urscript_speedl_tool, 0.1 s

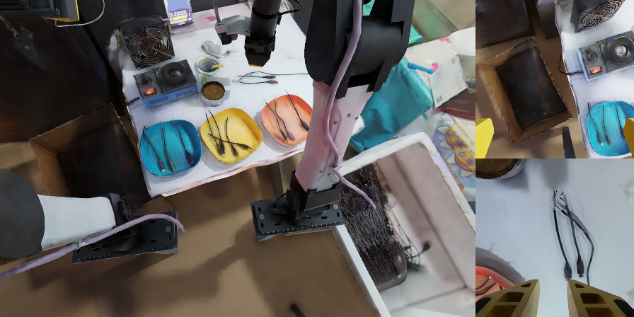R 80 450 478, -1 100 3, 11 -3 99, 19. L -281 245 321, -7 88 47, 99 1 14, 94. Camera 552, 7 91 40, 100 -7 0

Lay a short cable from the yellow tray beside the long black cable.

speedl(in_tool([0.008, -0.115, 0.017, 0.06, -0.03, 0.74]), a=5) # right
rq_move(201) # right
speedl(in_tool([0.000, 0.000, 0.000, 0.00, 0.00, 0.00]), a=5) # left
rq_move(0) # left
